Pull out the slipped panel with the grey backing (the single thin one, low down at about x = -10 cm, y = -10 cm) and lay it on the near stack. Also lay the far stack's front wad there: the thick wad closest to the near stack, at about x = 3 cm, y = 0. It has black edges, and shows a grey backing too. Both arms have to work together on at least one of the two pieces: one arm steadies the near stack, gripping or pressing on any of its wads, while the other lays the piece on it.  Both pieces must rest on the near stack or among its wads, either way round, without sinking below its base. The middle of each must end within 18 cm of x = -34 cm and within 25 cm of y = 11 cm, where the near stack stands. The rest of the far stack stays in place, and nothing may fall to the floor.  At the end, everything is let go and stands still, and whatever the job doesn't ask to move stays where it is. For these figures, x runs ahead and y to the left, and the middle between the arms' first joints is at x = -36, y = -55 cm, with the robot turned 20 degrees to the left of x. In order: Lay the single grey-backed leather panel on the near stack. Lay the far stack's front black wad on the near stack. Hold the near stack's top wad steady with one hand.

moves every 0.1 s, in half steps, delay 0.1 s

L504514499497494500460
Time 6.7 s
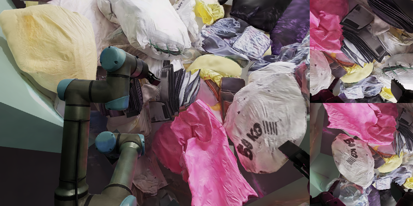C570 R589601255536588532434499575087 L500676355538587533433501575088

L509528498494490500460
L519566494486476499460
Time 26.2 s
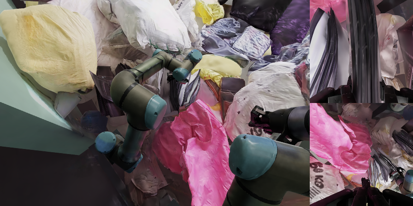C570 R583637289488597523424477561000 L531763389465594497406465494043

R484612604489480539500 L515342493496496501490
R485612605489482539500 L506340492496494501490
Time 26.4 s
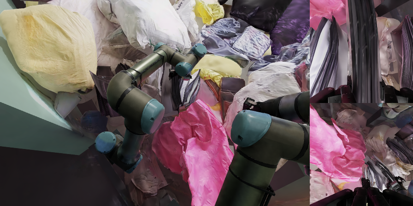C570 R581648299476595518424470558000 L533750389465594496407465494043

R485610605489482539500 L502342493494494500490
R477610602487482537500 L488354489494494500490
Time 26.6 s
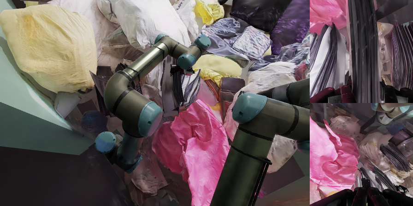C570 R579660310460591511425461554000 L533733388464593493407464492043

R472610599490482535500 L475364487494494500490
R462610594491486529500 L452386478494494500490
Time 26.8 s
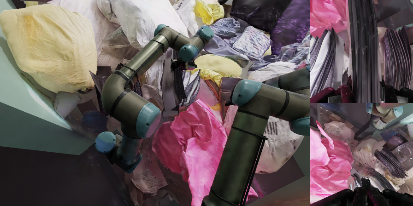C570 R578667317452588507427456552000 L532723387465593491407464492043

R455608592491488526500 L438400477493494501490
R441608588493490522500 L413426470489494499490
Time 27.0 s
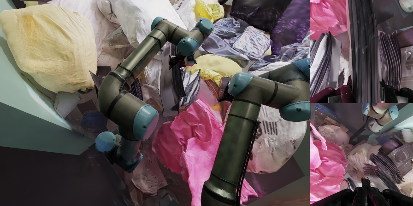C570 R574677325444583502429451550000 L528713385464593488407463491043

R433606585494490521500 L400440467489494499490
R421608577496492514500 L377462461487492498490
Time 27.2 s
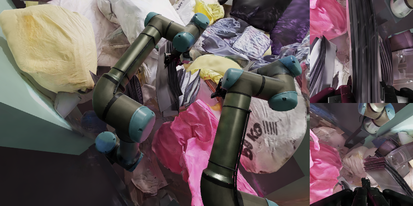C570 R569687333438579499431447549000 L520707383465592484408463490043

R414608572496494511500 L365474458487492501490
R402608567498496507500 L358484459486492499490
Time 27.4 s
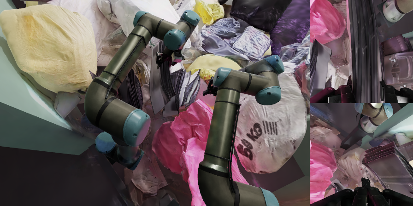C570 R562696340435576496432444548000 L509704379465592479408463490044

R395606565 L361486459487494501490
R388606563 L371492474486494499490
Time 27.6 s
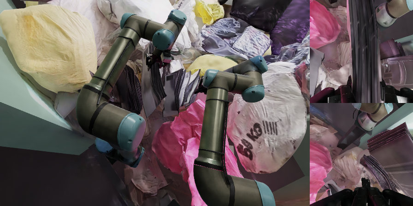C570 R554706346434575495433443547000 L496703375466590474408462489044

R385606560 L382496486487494501490
R385606560 L397506510486492499490
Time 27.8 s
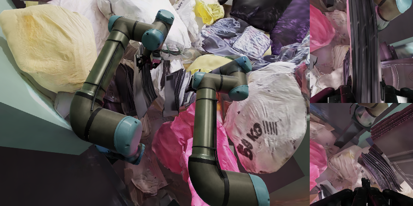C570 R541717353433574495433443547000 L482702373467589469408462489044

R384606558 L406512520487494501490
R385606560 L422520541487494501490
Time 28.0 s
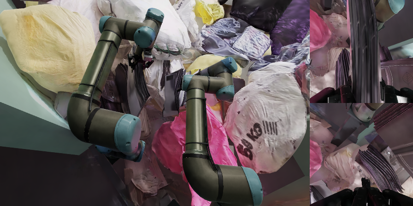C570 R533724357433574495433443547000 L475703374467588465408461489044

R384608558 L431524549487494501490
R385608557 L436526558486492499490
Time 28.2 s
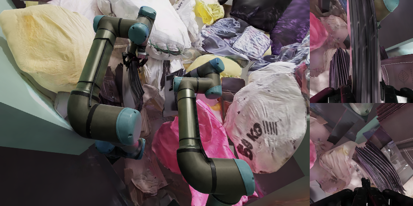C570 R523734363433574495433443547000 L468705377468586461409461489043

R387608556 L436526558486492499490
R392604546 L438528559487494501490
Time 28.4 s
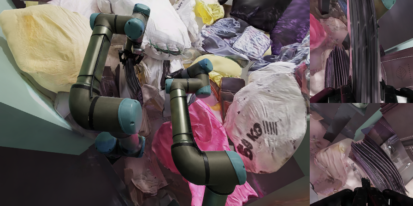C570 R513743368433574495433443547000 L462707383469584456409461488043

R395600538 L438528559487494501490
R405596519 L438528559487494501490
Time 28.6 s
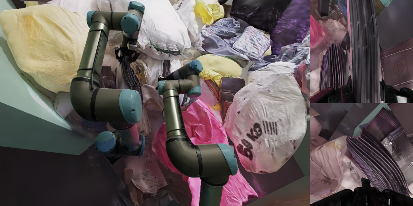C570 R503752372433574495433443547000 L457710388470583452409460488043

R410596506 L438526559487494501490
R418592494 L448522547490494501490
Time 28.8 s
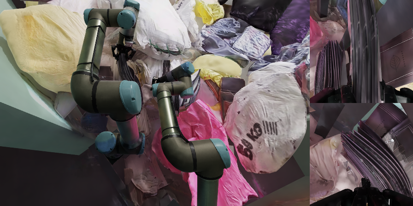C570 R495761374433574495433443547000 L451713393471580448409459488043

R418592494 L461516537492496499490
R435576493 L480508520
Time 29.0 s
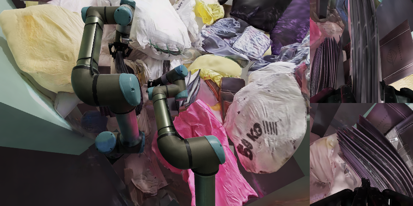C570 R485771374433574495433443547000 L446715398472578445410459488043

R448562495 L492502509
R466538495
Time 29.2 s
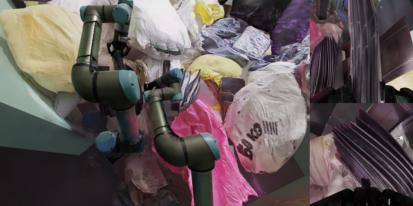C570 R481775373433574495433443547000 L445716399472578444410459488043

R475530495
R489516496
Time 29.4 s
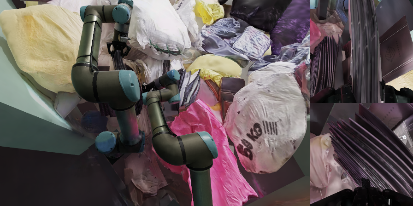C570 R478778373433574495433443547000 L445716399472578444410459488043

R496510498
R500504500
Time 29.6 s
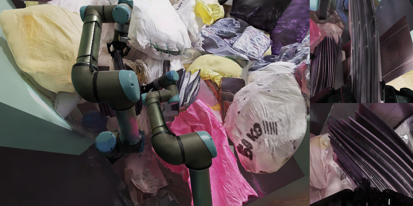C570 R477780373433574495433443547000 L445716399472578444410459488043

hold
hold
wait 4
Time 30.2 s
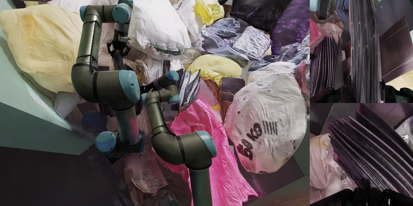C570 R477780373433574495433443547000 L445715399472578444410459488043

R497502500
R496504498
R494506500
R494506500
R496508498
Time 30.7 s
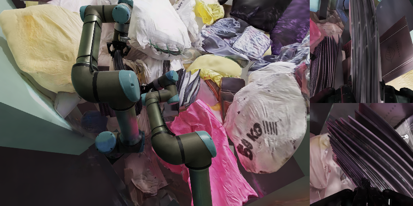C570 R477780373433574495433443547000 L445715399472578444410459488043

R496504498
R496504498
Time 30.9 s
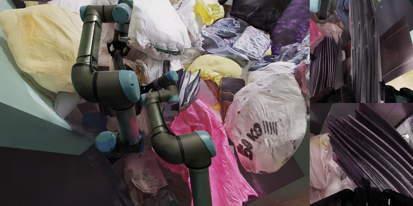C570 R477781373433574495433443547000 L445715399472578444410459488043

R497504497
R497502497
R497502497
R497502497
R497502497
R497502497
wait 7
L500512500
L498524501
L498556504
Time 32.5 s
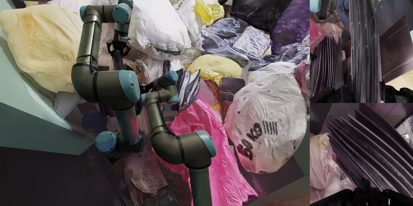C570 R477781373433574495433443547000 L445716399472578444410459488043

L498580507
L498600507
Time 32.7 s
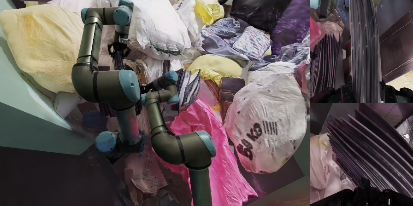C570 R477781373433574495433443547000 L445721400472578444410459488043

L498602504
L498590501
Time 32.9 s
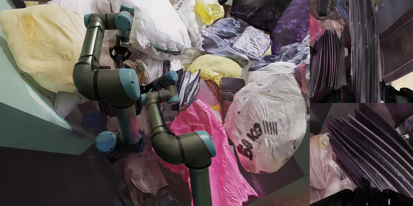C570 R477781373433574495433443547000 L445730400472578444410459488043

L500578500
L500566500
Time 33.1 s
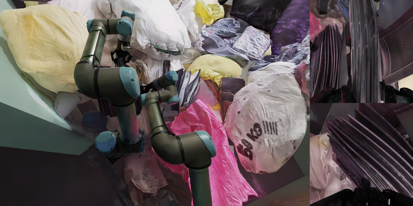C570 R477781373433574495433443547000 L445737401472578444410459488043

R499502498 L500564500
L502550499
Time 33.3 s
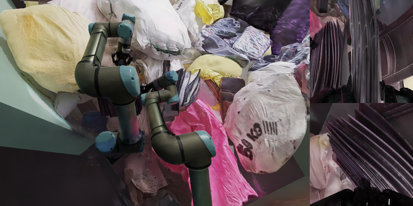C570 R477781373433574495433443547000 L445744401472578444410459488043

L503540500
L503532497
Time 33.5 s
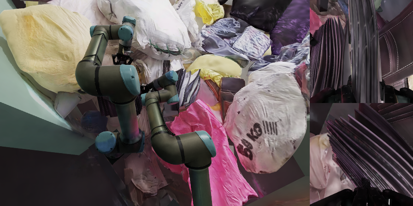C570 R477781373433574495433443547000 L445747401472578444410459488043

L503532500
L503526497
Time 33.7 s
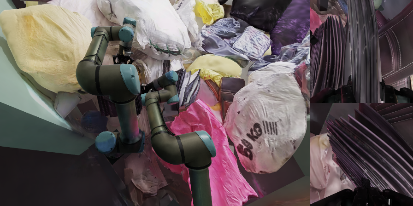C570 R477781373433574495433443547000 L445750401472578445410459488043

L503522497
L502514496500498500524
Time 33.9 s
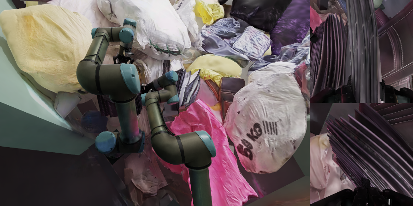C570 R477781373433574495433443547000 L445751401472578445410459488043

L502510496500498500524
L500506497500500500524
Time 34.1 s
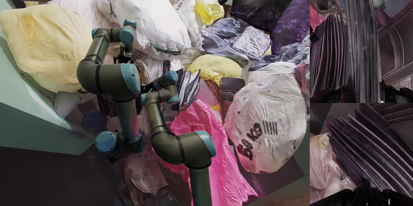C570 R477781373433574495433443547000 L445752401472578444410459487050

L499504498499500498516
hold
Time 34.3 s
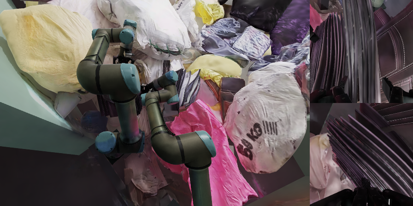C570 R477781373433574495433443547000 L445752401472578445410459487066

hold
R500502497
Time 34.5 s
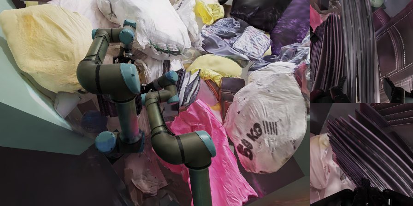C570 R477781373433574495433443547000 L445752401473578444410459487066

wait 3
R506494498 L502492506
R511488498 L508484512
R530468501 L514460528
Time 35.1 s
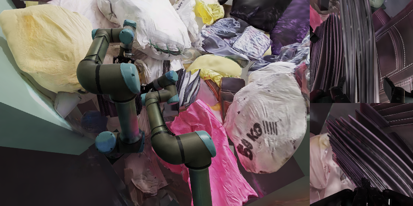C570 R477781373433574495433443547000 L445752401473578444410459487066

R544452505 L520446538
R555436505 L527422556
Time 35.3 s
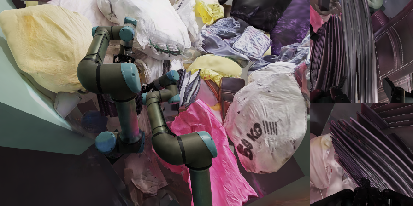C570 R481777373433574494433443547000 L447747405473578444410459487066

R555434505 L534412563
R546442505 L531418560
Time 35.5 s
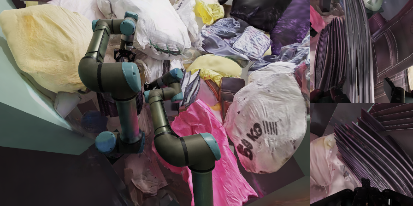C570 R484773373433574494433443547000 L449742409473578444410459487066

R535454504 L525434547
R517474501 L514466525
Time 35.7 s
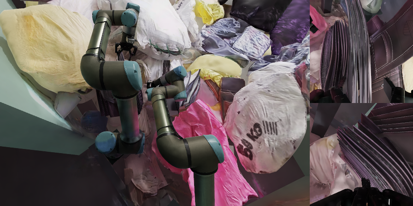C570 R489768374433574494433443547000 L452733415473578444410459487066

R508486501 L508484512
R501494502
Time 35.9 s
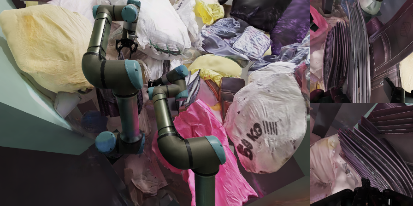C570 R490767374433574494433443547000 L453731416473578444410459487066

R501494502
R501496502
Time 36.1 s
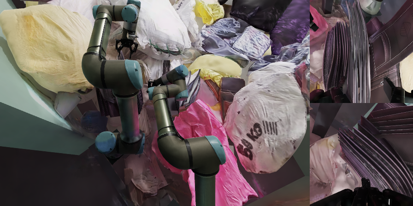C570 R490767374433574495433443547000 L453731416473578444410459487066

hold
hold
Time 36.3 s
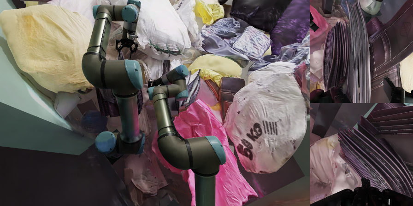C570 R490766374433574495433443547000 L453731416473578444410459487066

hold
hold
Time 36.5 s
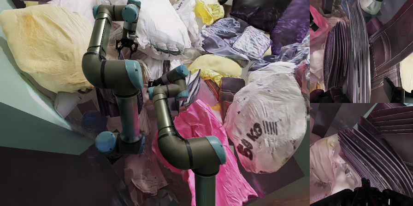C570 R490766374433574495433443547000 L453731416473578444410459487066

hold
hold
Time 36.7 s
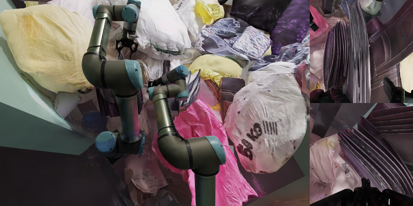C570 R490766374433574495433443547000 L453731416473578444410459487066

hold
hold
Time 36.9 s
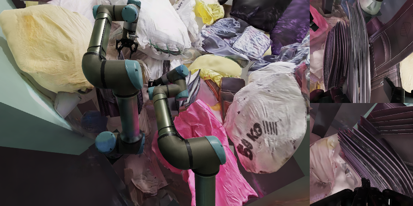C570 R490766374433574495433443547000 L453731416473578444410459487066

hold
hold
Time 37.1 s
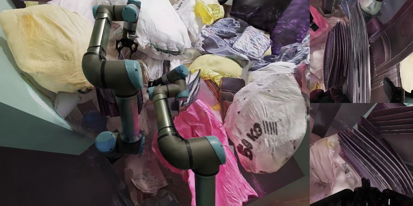C570 R490766374433574495433443547000 L453731416473578444410459487066

hold
hold
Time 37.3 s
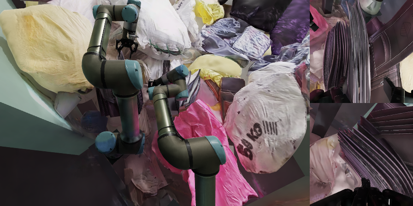C570 R490766374433574495433443547000 L453731416473578444410459487066

done
